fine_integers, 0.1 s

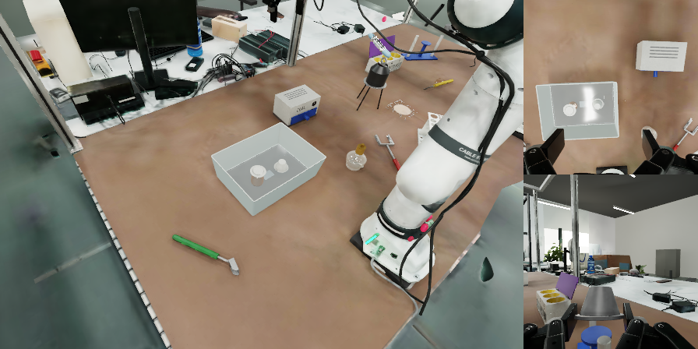R 570 -842 170, 66 74 10, 75 -67 1, 56. L 541 537 486, -3 -4 -100, -3 -100 5, 89. Camera -57 1133 788, 48 -45 -76, -62 -78 7
57007,-84245,16965,-16181,-7317,-18019,5574,54106,53691,48626,30954,-456,-523,8880

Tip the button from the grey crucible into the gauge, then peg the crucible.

57157,-84749,16450,-15898,-7295,-18079,1605,54105,53693,48631,30954,-454,-522,8880
